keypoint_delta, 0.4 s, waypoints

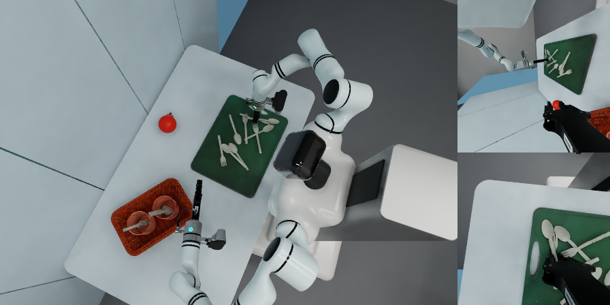R 132 1285 547, 5 100 -1, -33 1 -94, 17. L -108 1052 190, 5 30 95, -19 94 -29, 28. Camera 1312, 0 96 29, 100 0 0

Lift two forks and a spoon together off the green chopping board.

R498501500498501495501500504 L500500500499504499501495502
